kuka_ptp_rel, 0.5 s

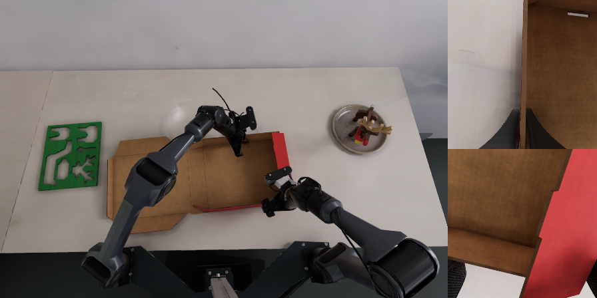R joints 22 80 -29 -2 38 11, 183 -203 53, 12 5 -99, 35 -94 -1, 100. L joints -36 146 -120 -33 56 64, 406 -96 35, 1 -51 -86, -99 -10 5, 3. Camera 7 -11 956, 37 -1 -93, -2 -100 0

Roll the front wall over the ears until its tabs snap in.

R: PTP_REL {A1 0.43, A2 0.78, A3 -0.64, A4 -0.55, A5 0.13, A6 3.97}
L: PTP_REL {A1 -0.66, A2 -0.19, A3 2.90, A4 0.01, A5 -3.34, A6 1.60}
L: GRIP(0.0)
